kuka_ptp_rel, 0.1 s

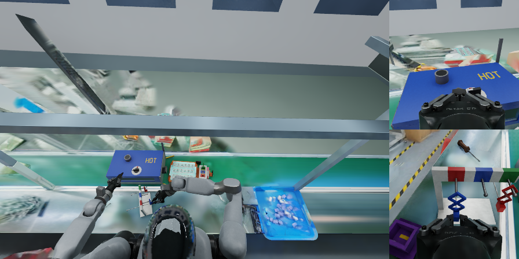R joints -5 76 -68 85 38 -23 -33, 314 224 89, -21 68 -71, 96 29 0, 13. L joints -53 32 114 -113 -61 6 5, 469 442 239, 92 -15 -37, -17 -99 -1, 0. Camera -62 -48 1348, 66 -2 -75, 0 -100 3

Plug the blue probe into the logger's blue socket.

R: PTP_REL {A1 0.23, A2 -2.70, A3 0.18, A4 0.94, A5 0.11, A6 0.70, A7 -0.05}
R: GRIP(0.0)
